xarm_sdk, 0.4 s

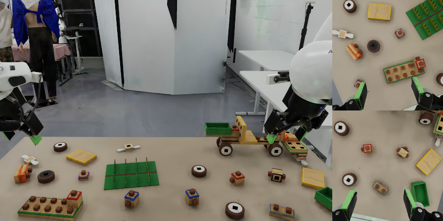R 467 -343 210, 36 10 -93, 23 -97 -1, 78. L 470 344 209, 35 -10 -93, -29 -96 0, 79. Camera -138 -20 528, 93 -1 -36, -1 -100 0
right.set_servo_cartesian([467.4, -342.9, 209.9, -179.3, -21.9, 13.0])
right.set_gripper_position(810)
left.set_servo_cartesian([469.8, 343.7, 208.5, -179.8, -21.6, -17.0])
left.set_gripper_position(822)

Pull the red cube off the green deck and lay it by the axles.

right.set_servo_cartesian([464.6, -249.4, 189.5, -170.5, -16.3, -8.3])
right.set_gripper_position(694)
left.set_servo_cartesian([460.4, 324.0, 164.9, -185.2, -21.4, -38.3])
left.set_gripper_position(765)
